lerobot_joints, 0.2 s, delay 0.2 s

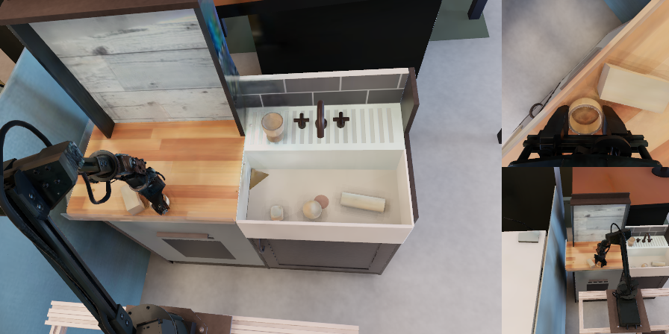R joints 21 31 31 2 28 63, 266 105 107, 0 0 -100, 69 72 0, 39. Camera 6 -250 793, 44 21 -87, 11 -98 -18
{"j1.pos": 20.7, "j2.pos": 30.6, "j3.pos": 31.2, "j4.pos": 1.8, "j5.pos": 28.4, "j6.pos": 63.0, "grip.pos": 70}

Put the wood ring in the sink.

{"j1.pos": 17.6, "j2.pos": 24.5, "j3.pos": 32.0, "j4.pos": 1.9, "j5.pos": 34.5, "j6.pos": 57.9, "grip.pos": 50}
